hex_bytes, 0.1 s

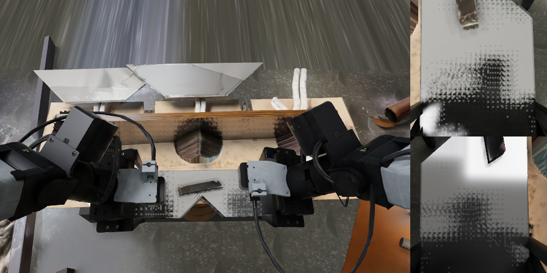R 126 538 174, -46 88 9, -4 -13 99, 92. L -111 539 167, 45 88 14, 3 14 -99, 92. Camera 562, 2 88 48, 100 -3 0

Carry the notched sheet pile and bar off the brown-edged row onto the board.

7EE80582181A7ED80B7AE7EE8008237E67EA7F77CE
